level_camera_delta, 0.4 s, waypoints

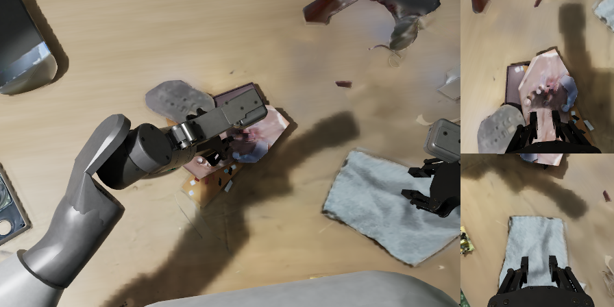R 276 783 175, -52 82 22, 40 0 92, 29. L -11 829 270, 43 82 39, 46 18 -87, 21. Camera 920, 0 96 27, 100 0 0

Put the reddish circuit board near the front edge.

R500500500500500500501 L510504495498505502499
